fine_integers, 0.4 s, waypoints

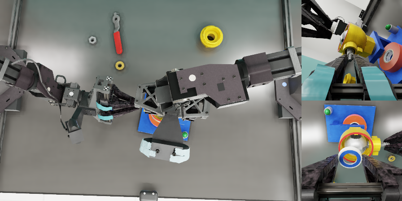R -95 -45 189, 0 -2 -100, 14 99 -2, 41. L -86 38 135, -12 -99 -1, -42 6 -90, 11. Camera -194 5 811, 18 -1 -98, 3 -100 1
-9485,-4529,18925,2250,31285,-253,4105,-8572,3792,13520,3183,-19690,18921,1082

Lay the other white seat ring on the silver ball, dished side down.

-9298,-3469,19257,2404,31376,10,3046,-8573,3790,13522,3174,-19673,18942,0
